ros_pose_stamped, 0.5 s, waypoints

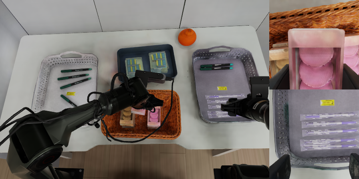R 218 -313 203, 46 -3 -89, -5 -100 0, 64. L 259 15 145, 22 -3 -98, -21 -98 -2, 50. Camera -2 1 864, 40 4 -92, -3 -100 -6
right_pose: {position: {x: 0.2176, y: -0.3134, z: 0.2029}, orientation: {x: 0.971, y: -0.026, z: 0.239, w: 0.007}}
right_gripper: {position: 0.0643}
left_pose: {position: {x: 0.2593, y: 0.0154, z: 0.1450}, orientation: {x: 0.988, y: -0.108, z: 0.109, w: 0.001}}
left_gripper: {position: 0.0504}

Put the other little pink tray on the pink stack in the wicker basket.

right_pose: {position: {x: 0.2178, y: -0.3131, z: 0.2029}, orientation: {x: 0.971, y: -0.025, z: 0.240, w: 0.010}}
right_gripper: {position: 0.0648}
left_pose: {position: {x: 0.2372, y: -0.0291, z: 0.1128}, orientation: {x: 0.991, y: -0.053, z: 0.124, w: 0.001}}
left_gripper: {position: 0.0398}
